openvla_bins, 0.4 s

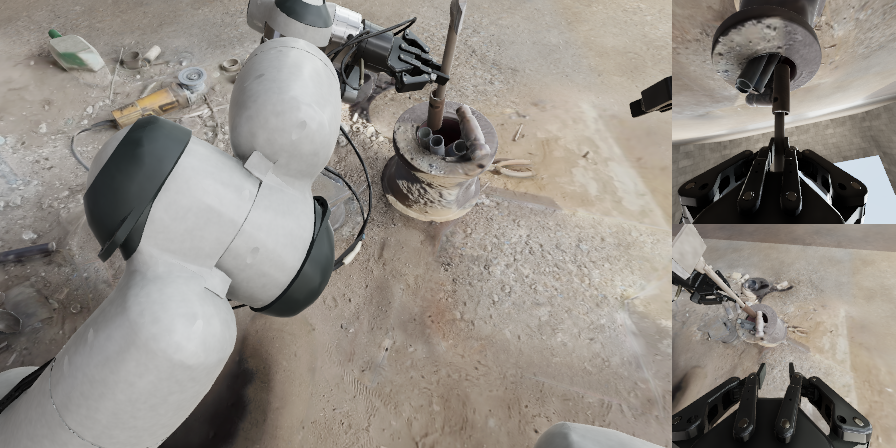R 432 -161 571, -15 6 99, 97 -18 16, 42. L 194 -276 775, 93 24 27, 11 -90 41, 19. Camera 845, -2 -59 -81

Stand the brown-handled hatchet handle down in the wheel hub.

128 128 128 128 128 128 121 133 147 171 128 128 128 0
